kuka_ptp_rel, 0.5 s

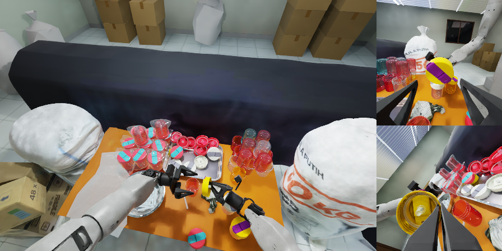R joints 9 -22 25 83 -61 -7 41, 465 -40 207, 59 81 5, 51 -33 -79, 4. L joints 24 31 -57 -60 57 -31 82, 460 42 232, -20 -97 17, -97 21 7, 89. Torso joints -519. Base. Camera 158 60 965, 66 1 -75, 0 -100 0

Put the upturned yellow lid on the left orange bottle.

R: PTP_REL {A1 0.66, A2 0.05, A3 -0.57, A4 -1.07, A5 -1.67, A6 1.09, A7 4.34}
R: GRIP(0.0)
L: PTP_REL {A1 -0.07, A2 -0.42, A3 -0.34, A4 -1.05, A5 -1.03, A6 0.20, A7 -1.83}
L: GRIP(90.0)
